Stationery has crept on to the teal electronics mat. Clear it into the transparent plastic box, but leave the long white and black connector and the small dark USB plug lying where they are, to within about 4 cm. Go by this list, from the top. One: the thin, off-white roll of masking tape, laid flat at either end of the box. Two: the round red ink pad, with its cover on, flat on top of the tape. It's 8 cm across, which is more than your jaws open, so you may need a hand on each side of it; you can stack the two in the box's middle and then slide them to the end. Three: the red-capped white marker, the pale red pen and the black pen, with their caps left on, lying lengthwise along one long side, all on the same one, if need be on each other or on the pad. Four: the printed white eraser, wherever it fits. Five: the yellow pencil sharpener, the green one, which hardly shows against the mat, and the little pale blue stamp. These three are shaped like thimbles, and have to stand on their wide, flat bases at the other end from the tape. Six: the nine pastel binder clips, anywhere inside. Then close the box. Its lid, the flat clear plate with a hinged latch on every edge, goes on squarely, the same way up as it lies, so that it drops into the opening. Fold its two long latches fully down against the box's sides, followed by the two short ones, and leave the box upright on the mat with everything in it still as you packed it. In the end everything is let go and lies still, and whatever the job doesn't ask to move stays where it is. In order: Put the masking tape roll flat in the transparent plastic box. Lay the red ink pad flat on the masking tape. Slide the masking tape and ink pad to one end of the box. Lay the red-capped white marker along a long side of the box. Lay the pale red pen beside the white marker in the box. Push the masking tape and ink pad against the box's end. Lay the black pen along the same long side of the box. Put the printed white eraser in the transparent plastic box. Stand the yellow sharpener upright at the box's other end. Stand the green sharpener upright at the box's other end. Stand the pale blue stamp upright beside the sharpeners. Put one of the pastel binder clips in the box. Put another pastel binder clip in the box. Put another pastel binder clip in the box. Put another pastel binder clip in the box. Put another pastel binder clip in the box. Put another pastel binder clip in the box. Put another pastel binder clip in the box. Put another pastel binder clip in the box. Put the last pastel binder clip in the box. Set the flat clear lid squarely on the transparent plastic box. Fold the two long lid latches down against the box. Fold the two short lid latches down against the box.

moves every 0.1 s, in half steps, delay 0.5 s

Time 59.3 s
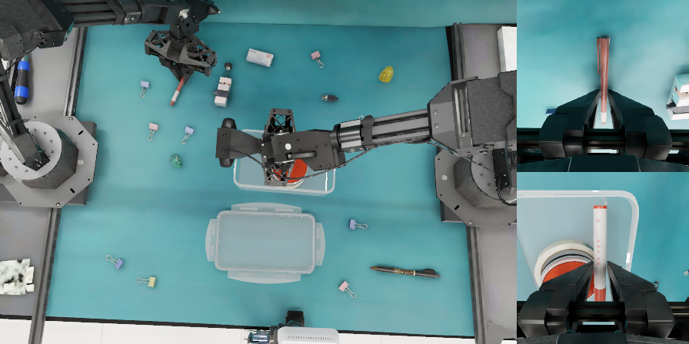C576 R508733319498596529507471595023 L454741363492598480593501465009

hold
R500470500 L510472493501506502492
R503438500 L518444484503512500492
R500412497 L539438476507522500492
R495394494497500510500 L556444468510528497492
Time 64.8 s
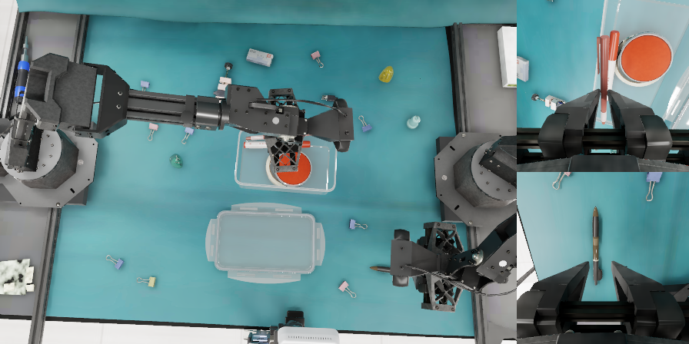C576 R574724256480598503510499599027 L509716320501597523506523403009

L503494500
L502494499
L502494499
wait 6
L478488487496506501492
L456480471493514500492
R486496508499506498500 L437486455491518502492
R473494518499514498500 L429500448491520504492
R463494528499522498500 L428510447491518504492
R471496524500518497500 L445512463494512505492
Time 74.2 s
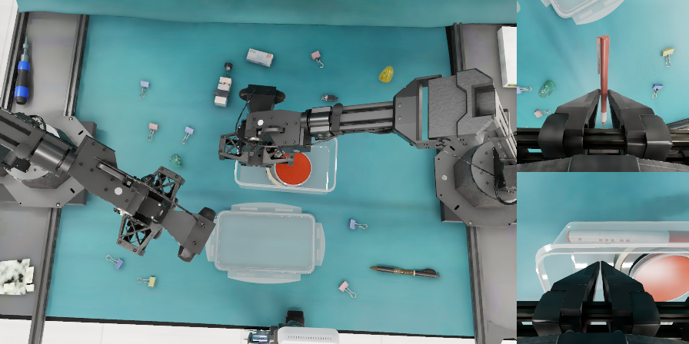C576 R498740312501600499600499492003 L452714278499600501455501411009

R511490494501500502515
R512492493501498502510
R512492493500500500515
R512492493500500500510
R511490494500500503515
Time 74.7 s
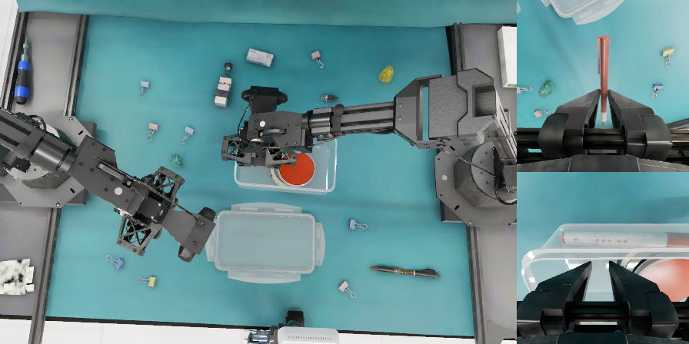C576 R501741312502600499600498492027 L452714278499600501455501411009

R510488493500500503511
R508490494500500503515
R505488494500500503510
R501490494500500503506
R501490494
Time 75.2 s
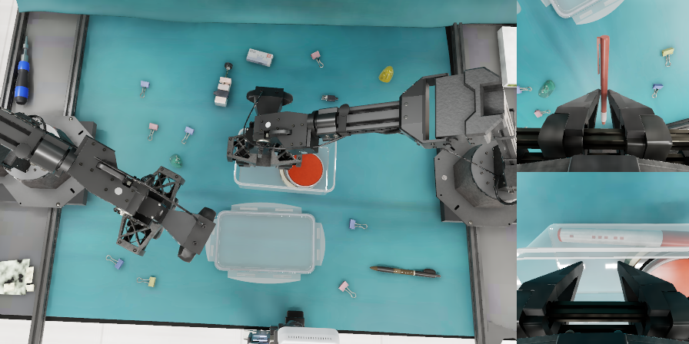C576 R503741312502600499600498492047 L452714278499600501455501411009

R499490496
R499490496
R499490496500500500492
R499490496500500500491
R497464500501500502483
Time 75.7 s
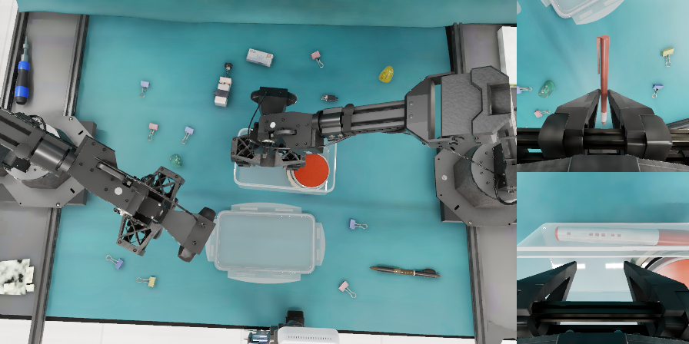C576 R504741312501600499600499492060 L452714278499600501455501411009

R497440502501500502488
R501408502501500502485
R505388504501500504490
R504402502501500504492
R504426502
R500460503
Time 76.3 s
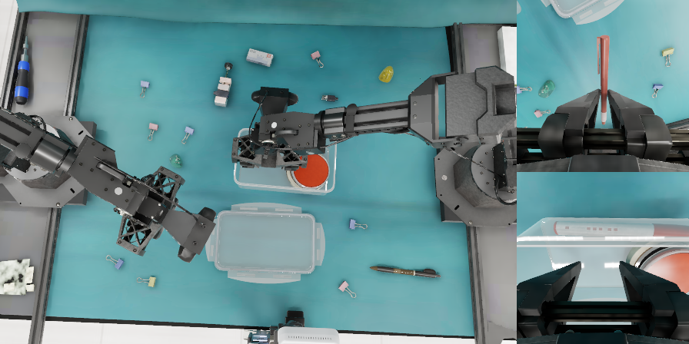C576 R505736311502600499600497492043 L452714278499600501455501411009

R497480502
R494490505
R492492503
R492494503
R492494503
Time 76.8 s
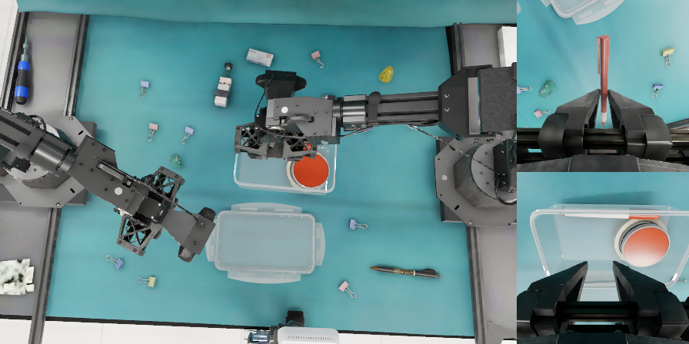C576 R508719311502600499600498493031 L452714278499600501455501411009

R497496502
R498500501
hold
hold
R519502486502488499500
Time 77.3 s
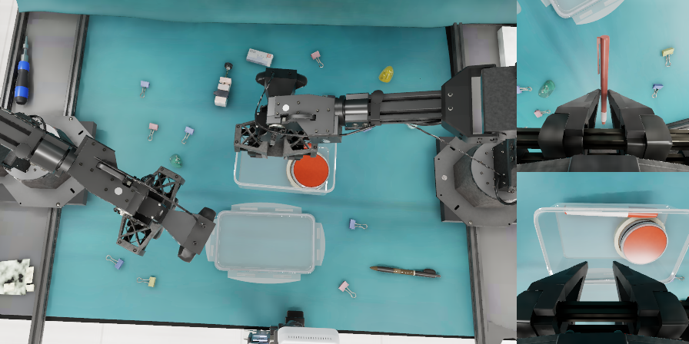C576 R507718311501600499600499493031 L452714278499600501455501411009

R537502470503476500500
R557502453504464499500
R567506443504458499500
R549508459503470498500
R550508463504472499500
R559510459506466498500
R546508465504472499500
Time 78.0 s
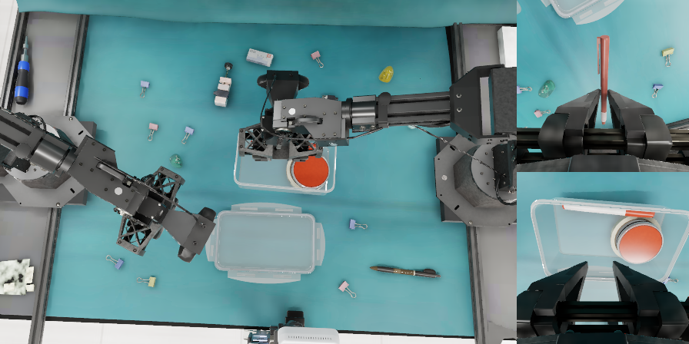C576 R511717307500600501600500504031 L452714278499600501455501411009

R550510460504470499500
R560512460504466499500
R548512467503472498500
R551512462503470498500
R560514460506466498500
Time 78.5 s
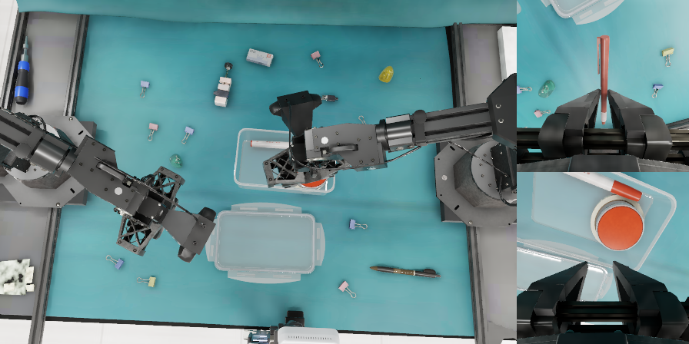C576 R523716297498600504595501530031 L452714278499600501455501411009

R548512467504472499500
R551514462504470499500 L520498513502496499492
R559516459504466499500 L541496525503492498492
R549516469503472498500 L538494524503492498492
R546516468503474498500 L548492531505488496492
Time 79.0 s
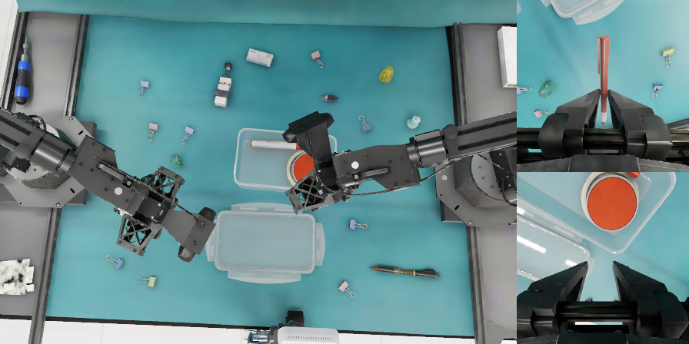C576 R532716290495600506587501550031 L452714278499600501455501411009

R547516473506474498500 L562488536504486495492
R552516466506470498500 L571488545505484494492
R554516462506468498500 L576486548505482494492
R552516463504468499500 L576486548506482495492
R552518466504468499500 L575488547506482495492
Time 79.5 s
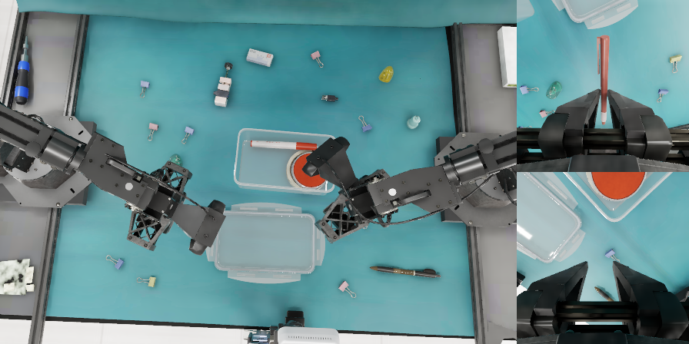C576 R542716281491599507573502568031 L458714283500600503460503408009

R553518468506470498500 L575486547506482495492
R552518466506470498500 L575486547506482495492
R550516467504470499500 L573484548508482494492
R552516469504468499500 L574484549508482494492
R553518468506468498500 L574484549508482494492
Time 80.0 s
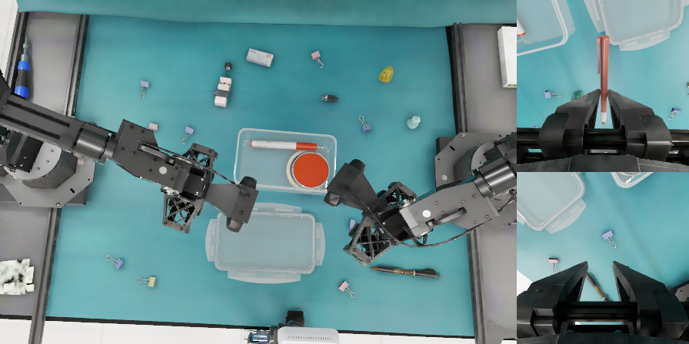C576 R551716273487599507557502582031 L472712291502600508471508405009

R552520469506470498500 L573482548506482495492
R553520468506468498500 L574482549506480495492
R553520468506468501500 L574480552508480494492
R552520469506470501500 L573480551508482494492
R539532479506478498500 L569484549508482494492
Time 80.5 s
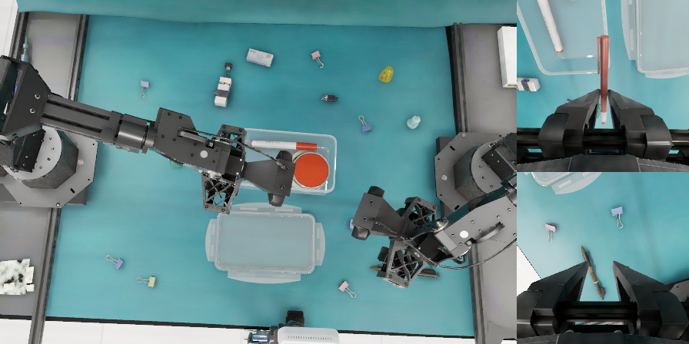C576 R561716265483598505537502593031 L487711301502599513483514402009

R527542490506486498500 L560490547507484492492
R519546498506492498500 L551492542505486494492
R517544500505494496500 L544488535505488494492
R514538502506494495500 L532486526504490495492
R509530506506498495500 L520494520504492495492
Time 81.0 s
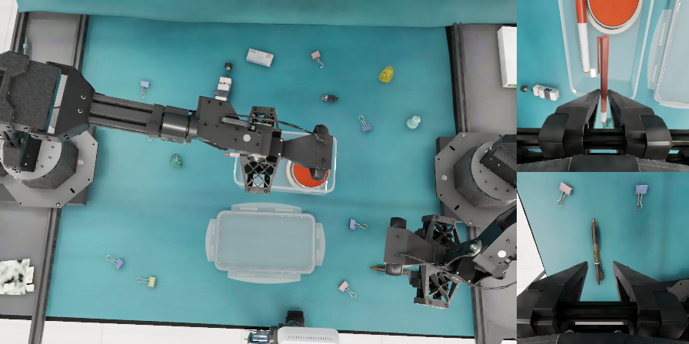C576 R571717256479598501514502599031 L503710311502598519497519402009

R509524508506500495500 L510498513502496496492
R509522508506500495500 L506500511
R509520508505500496500 L504502512501496494492
R509520508506500495500 L502504513502496496492
R507520510506500495500 L500506513
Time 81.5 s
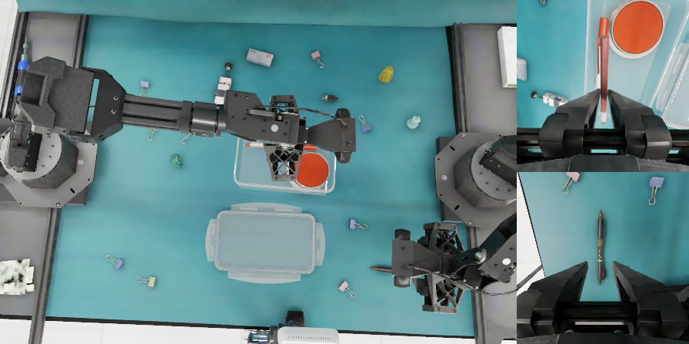C576 R573721255479598500510502599031 L510712316501598522503522402009

R505516506 L500506513
R504510505 L498500511
R502504503 L500494510
L500492510
L500490510
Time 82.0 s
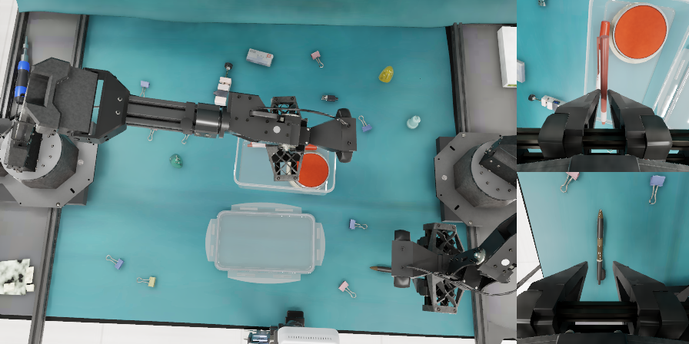C576 R573723255480598501510501600031 L510715316502597522504522403009

L500490510
L500490510
L500488507
L501492504
L501490502
L501490502
L501492502
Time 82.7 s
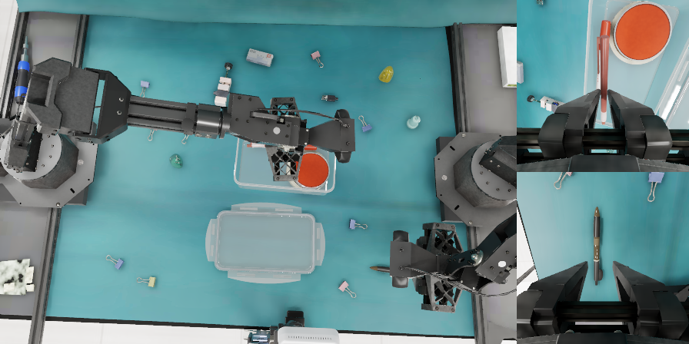C576 R574724256481598502510499600031 L510716317501597523505523403009

L500492500
L500492500
L500494500
hold
hold
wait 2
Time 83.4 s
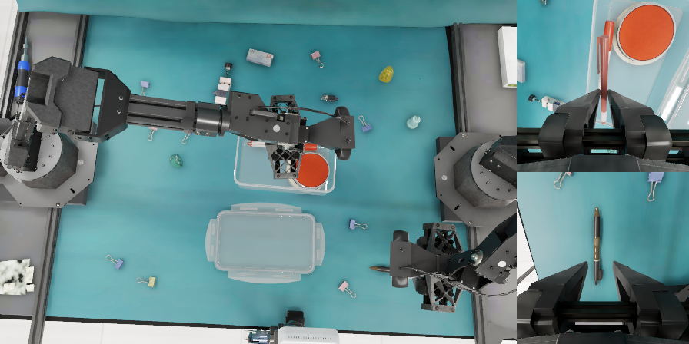C576 R574724256481598502510499600031 L510716318502597523505523403009

R500530493 L498508504
R500558487498502501500 L493518510
R500574490 L494546509
R501574494 L498568507
R500548500 L500554503
R501536502 L497566500
R500536500 L497582500
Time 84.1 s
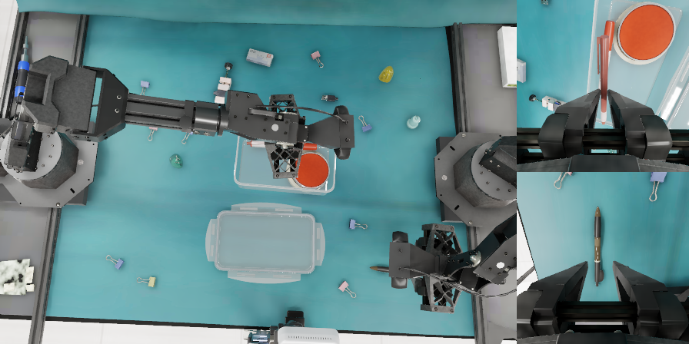C576 R574728255481598502510500599031 L509717318502597523505523403009

R501526502 L496586501
R502514503 L496576501
R502504503 L496554501
R501502504 L494538499
L496528501
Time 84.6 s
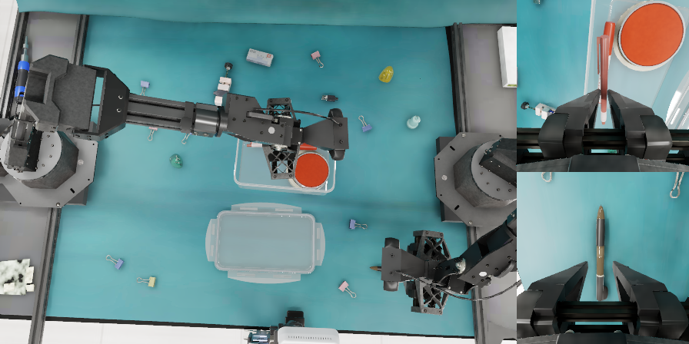C576 R574740254480598502510500599031 L510727319505597523506522403009

L494526502
L494526502
L494526499
R500500500500502500470 L494520499501500504514
R501500502502502499470 L497512500500498503509
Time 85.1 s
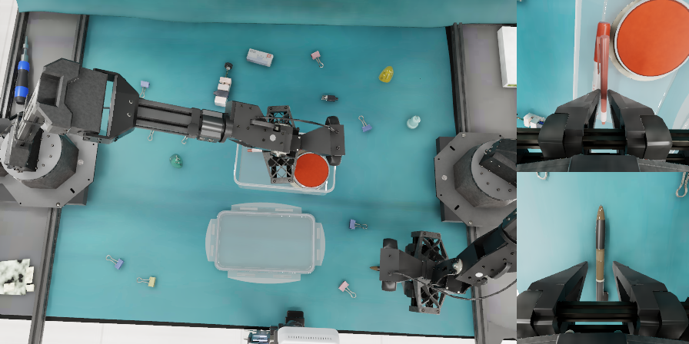C576 R574741254480598502510500599031 L510732319505597523506522403009

R500500500500500500484 L500504500500500500505
R500500500500500500492
R499500498500500500492
R500500500500500500492
hold
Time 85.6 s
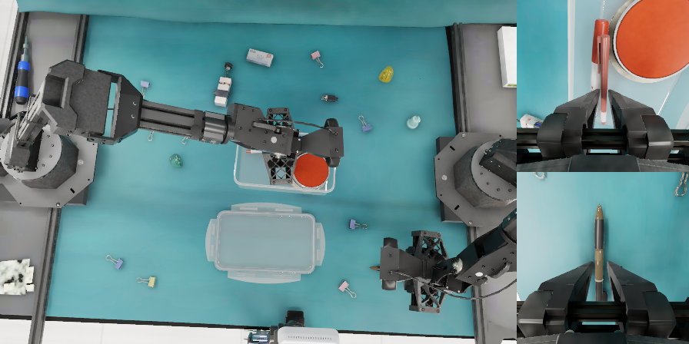C576 R574741255480598502511500599010 L509735319503597523505523403018

hold
L500474500
L500444500
R490474507502500499492 L503404500499502498500
R482446513 L510364500496504495500
R464442532503500498492 L509388528492508493507
R448452544505502496492 L501430559491510494507
R440460550505504496492 L497462580491510494505
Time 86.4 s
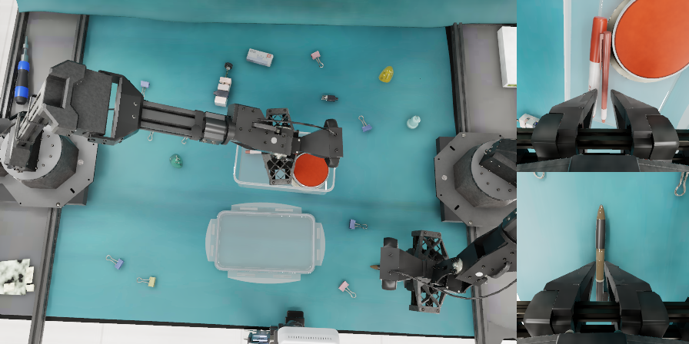C576 R574741255480598502511500599010 L507735319500597523505523403017

R440464550504502495492 L493472588489510496507
R440466550504502495492 L492476583489510496506
R437464549505502496492 L491482579490512497500
R457474532 L494480549495508496500
R457474532502500499492 L495482551495508496507
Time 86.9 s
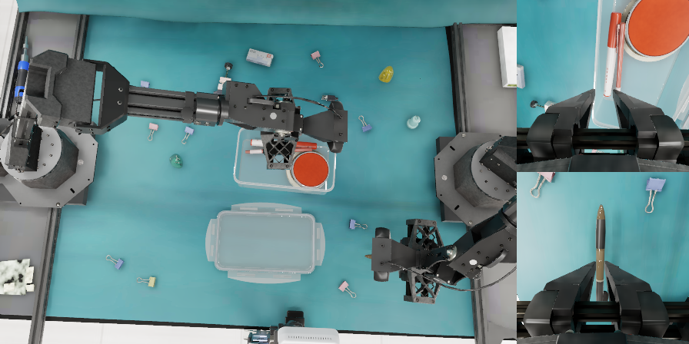C576 R568733262484598507509495599010 L507720327500598519498519402023

R450472540503498498492 L496482558492510496507
R438468551505502496492 L497482572492512496500
R456478535 L499484558495504496500
R456476535503502498492 L499490556493506498506
R449472538503498498492 L499496558493512500506
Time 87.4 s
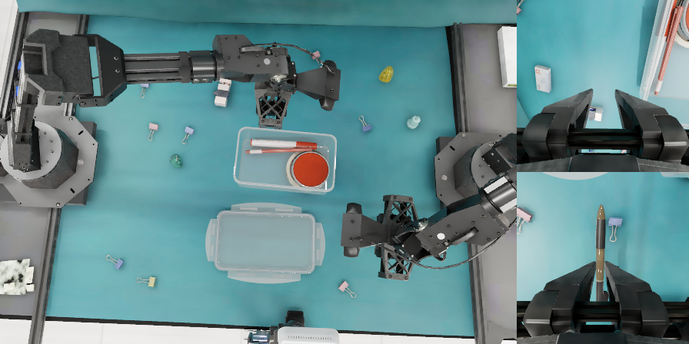C576 R558727272488599510508491599010 L504720343500599513490513401031

R438468551505500496492 L497498572491512502500
R454474539 L496496558494506499500
R456474538503500498492 L495498556493506500507
R447470542506498498492 L497502560493510500507
R437468552506500498492 L496504568491512502500
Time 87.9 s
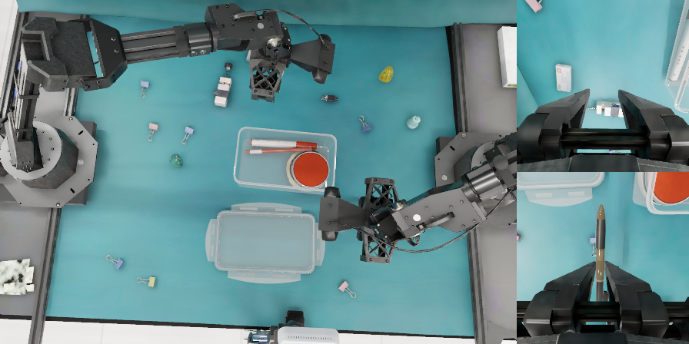C576 R548723281492599514507487599010 L503719356500600507482507402040

R436466558506500498492 L493514558494508499500
R436464558506498498492 L492526533494504499500
R436462558506500498492 L497532512496504498500
R436462558508500497492 L503522500
R436462558508500497492 L504510495
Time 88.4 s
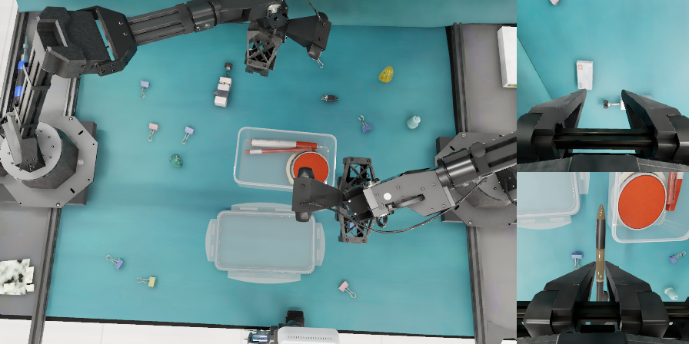C576 R538718290496598518507482598010 L500721370498600502475502403046

R437462559508498497492 L502502496
R435460561506498498492 L502502496
R437458562506498498492 L504498495
R438460561507500500492 L502498496
R458468541 L503496498
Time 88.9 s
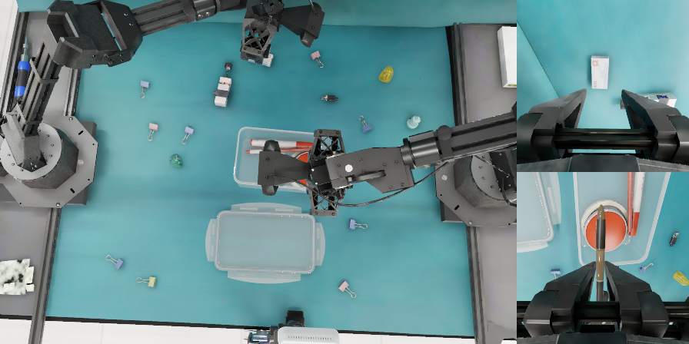C576 R526713303501597523505477597010 L498726375498600501474500403046

R467492532506500501492
R470510527507498500492
R472516526507498500492
R474510525
R482508519
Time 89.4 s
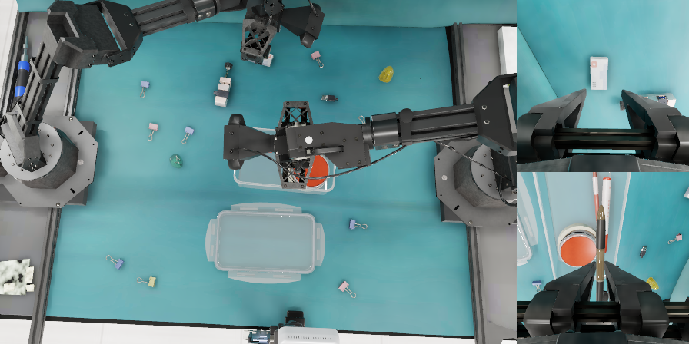C576 R514708314504596528503472596010 L498726375498600500473499404046

R487506512
R490502507
R493504508501500502492
R496506505
R496506505
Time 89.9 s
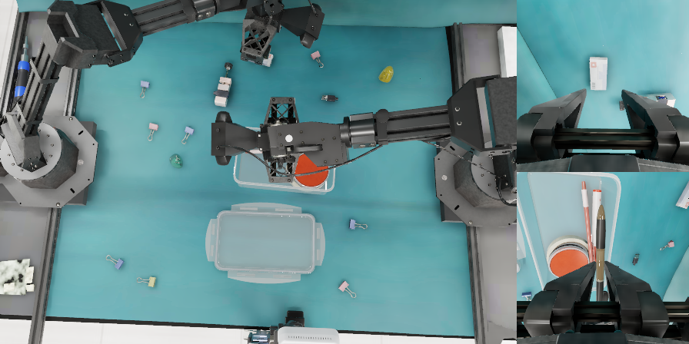C576 R510713318507595531501469595010 L498726375498600500473499404046

R496502505
R496498505
R498494504
R498492504
R498490504
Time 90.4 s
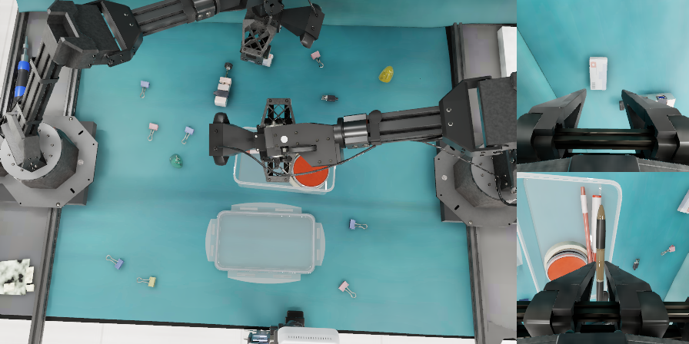C576 R509717318507595531500469595010 L498726375498600500473499404046

R499490506
R498490504
R499490506
R498490504
R498492501
R498490501
R498492501
R500496500
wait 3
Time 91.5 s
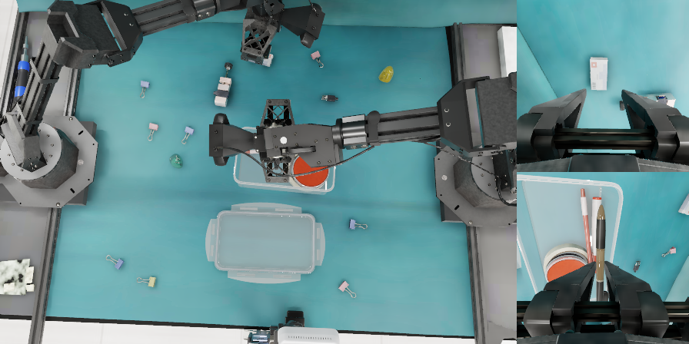C576 R509717319506595532501468595010 L499726375498600500473499404046

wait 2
R500528507
R504558515
R504550512
R504560509
R503570500
R503574498
R503566498
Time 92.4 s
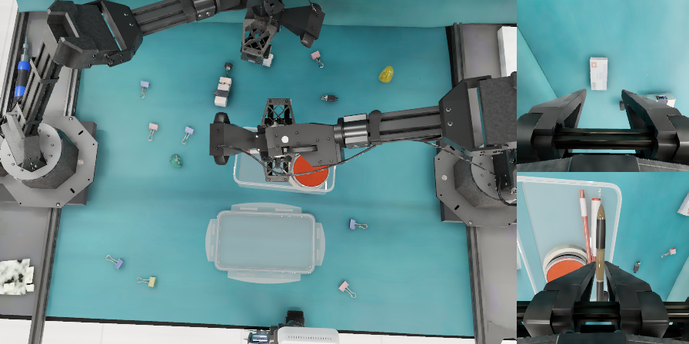C576 R509719320504595532501468595010 L499726375498600500473499404046

R503544498
R503526498
R503516498 L499520508500502500500
R503514498 L498540517500506500500
R503514498 L498562517
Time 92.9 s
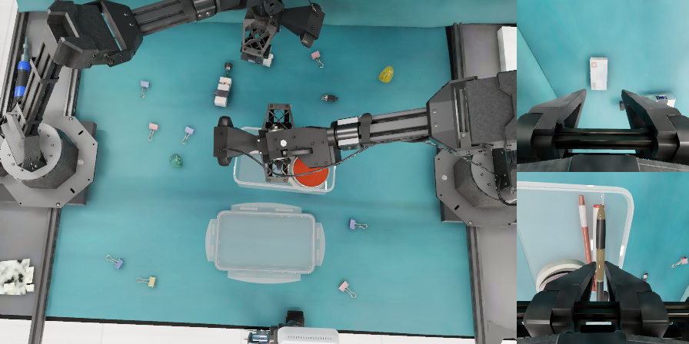C576 R509731321504595532502468595010 L499726375498600500473499404046

R503514498 L494574512
R504512499500502497514 L492570503
R503508498500500500510 L493560500
R500502497500500500507 L493538500
L494522499
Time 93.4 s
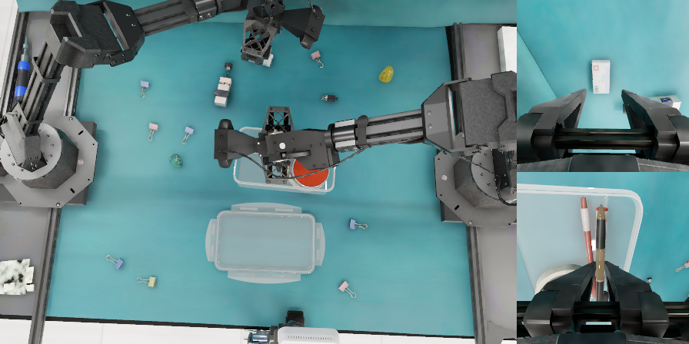C576 R509732321505595532502468595010 L499730377499600500471500404046

R498470497 L493512500
R500440497 L493510500
R500414500498500504500 L494508499
R501400502495498506500 L493510500
R505402504495498506500 L493508500
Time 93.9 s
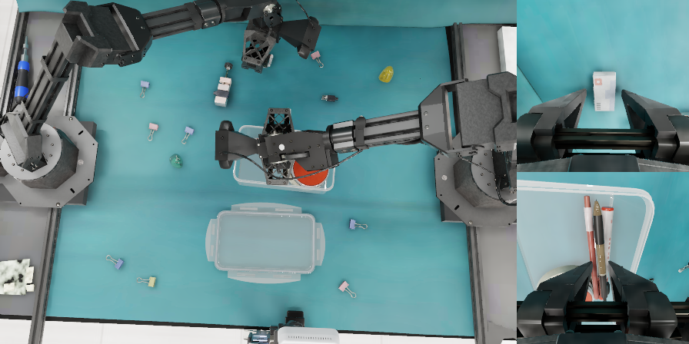C576 R510734321506595532502468595019 L499739377499600500471500404046

R529430516492500506506 L496504501
R554458525490502507506
R573480531491502504500
R557488523492502503500
R557492523492500503505 L500500500500500500460
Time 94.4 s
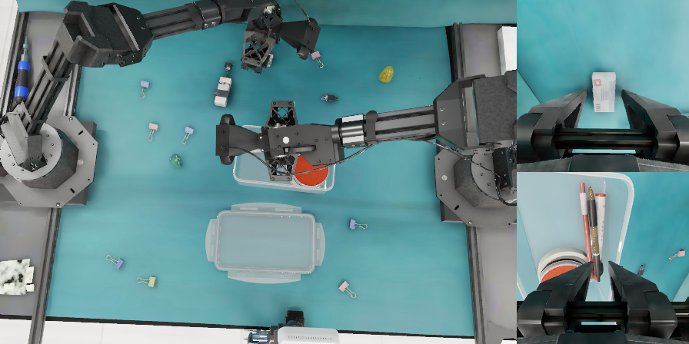C576 R512721320507595530500470595019 L498740377498600500471499404046

R566494521492500503505 L502500499500500500460
R576492525491500504500 L499500498500500500468
R556494521492500503500 L500500500500500500474
R557496523492502503505 L502500499500500500475
R566496521491500502505 L502500499500500500475
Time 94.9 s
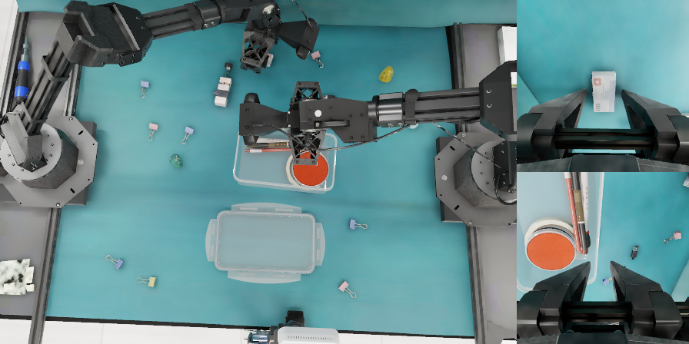C576 R524716325506597524502476597026 L498741377498600500471499404033

R576496525490500503500
R557498523492502503500
R557500520492502503500
R564500519491500502500
R576500525490500500500
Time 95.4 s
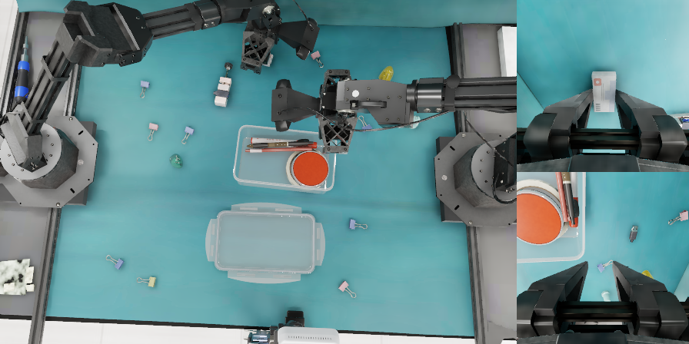C576 R539715330504598518502481598032 L498741377498600500471499404026

R557500520491502502500
R556502518491502502508 L502482499500502500490
R566502518491500502508 L500464500500504500490
R578502524488502501505 L503446500502506499490
R556504518491502502500 L508444504504504495490
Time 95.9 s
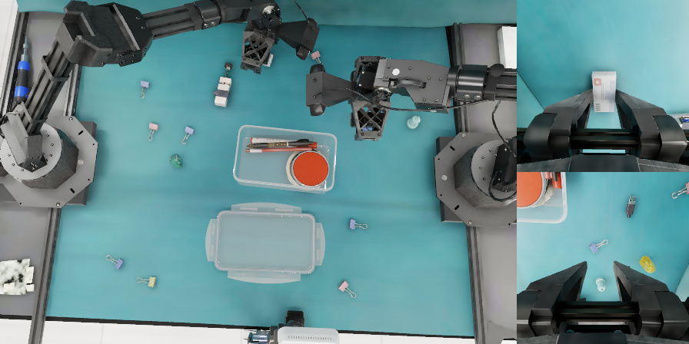C576 R553714335502599513502487599033 L498741377498600500471499404026

R558504517490502500500 L515438494506512491490
R565504517490500500500 L521432484507522490490
R578504524488502501500 L522430473507528492490
R556506515490504500500 L521442474505520494490
R543504511492502499506 L528452454507524492490
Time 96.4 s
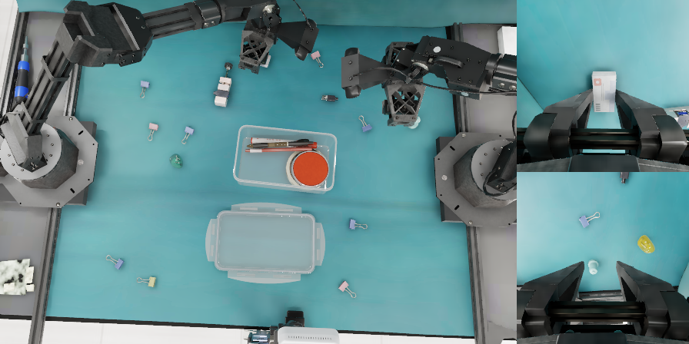C576 R567713341501600507503493600040 L497739376495600498469497405026

R536506505492500499506 L536452441508532491490
R532504506493500500500 L534456442507530492490
R520506503494502499500 L537458432507532492490
R506506498 L535458429507534492490
R500508497 L530458440506530491490
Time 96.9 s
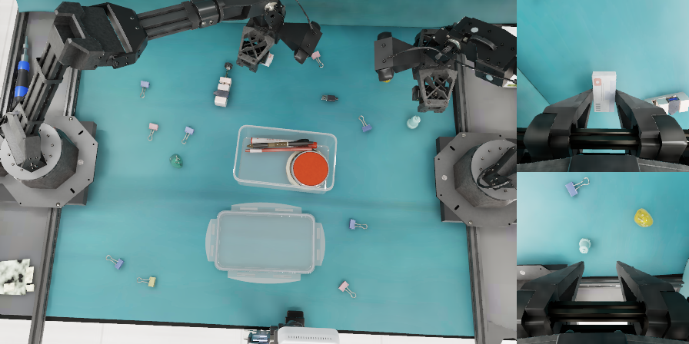C576 R580713345500600502502498600043 L499732373497600501456499410026

R500506497 L532458436506530491490
R500506497 L535460429506534491490
R500506497 L530460440506528491490
R500506497 L531460432504530489490
R502504499 L533458428504534489490
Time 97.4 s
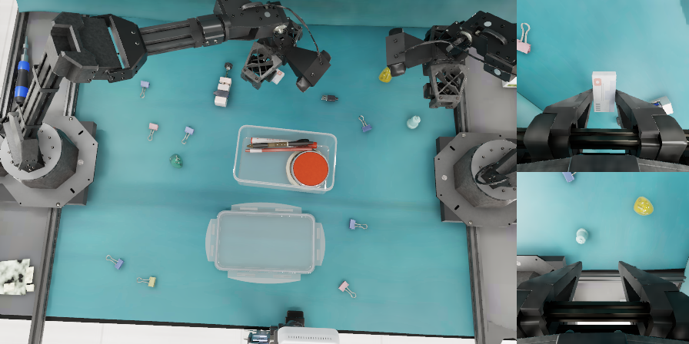C576 R584712346500600501503499600046 L505728360500600504435503424026

L529460438503530490490
L534458432503532490490
L537454430503534488490
L535454439503528488490
L536454431503530488490
